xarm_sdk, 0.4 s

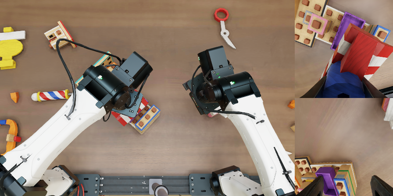R 264 -149 174, 24 19 -95, -80 -52 -30, 55. L 229 56 201, 15 -6 -99, -34 -94 0, 36. Camera 32 -2 896, 29 -1 -96, 0 -100 1
right.set_servo_cartesian([264.2, -149.3, 174.2, -162.5, 1.4, -56.4])
right.set_gripper_position(487)
left.set_servo_cartesian([229.1, 56.4, 201.4, 179.8, -9.3, -19.7])
left.set_gripper_position(322)

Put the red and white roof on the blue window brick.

right.set_servo_cartesian([268.6, -202.0, 190.1, -153.5, -6.1, -63.7])
right.set_gripper_position(491)
left.set_servo_cartesian([212.9, 2.1, 194.3, 176.3, -0.6, -14.0])
left.set_gripper_position(189)
